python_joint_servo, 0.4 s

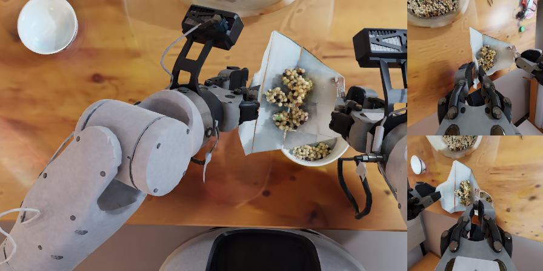R joints -71 -61 61 -124 -53 43 79, 385 -96 194, 44 34 -83, 7 -94 -34, 8. L joints 62 -70 -54 -112 48 31 -76, 402 32 193, 35 -43 -83, -28 -90 34, 8. Camera 303 3 874, 5 13 -99, 3 -99 -13
right.servo_j([-1.233, -1.062, 1.069, -2.167, -0.931, 0.758, 1.386])
right.gripper.move(0.008)
left.servo_j([1.085, -1.216, -0.947, -1.959, 0.845, 0.540, -1.332])
left.gripper.move(0.008)

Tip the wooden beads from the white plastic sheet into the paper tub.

right.servo_j([-1.370, -0.980, 1.190, -2.232, -0.891, 0.688, 1.251])
right.gripper.move(0.000)
left.servo_j([1.024, -1.261, -0.821, -1.907, 0.857, 0.551, -1.193])
left.gripper.move(0.000)
